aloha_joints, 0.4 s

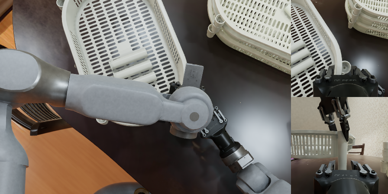R joints -61 34 -34 89 34 47 8, 426 -147 116, 78 62 6, 62 -78 4, 43. L joints -18 -81 73 -98 -149 -1 -76, 452 -119 183, 43 -8 -90, -13 -99 2, 42. Camera 171 -17 1194, 23 1 -97, 6 -100 0
[-0.319, -1.409, 1.270, -1.718, -2.599, -0.025, -1.322, 0.41, -1.058, 0.600, -0.597, 1.561, 0.595, 0.814, 0.137, 0.42]

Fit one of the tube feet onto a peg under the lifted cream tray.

[-0.254, -1.394, 1.275, -1.681, -2.554, -0.157, -1.279, 0.00, -1.175, 0.596, -0.473, 1.575, 0.583, 0.812, 0.083, 0.43]
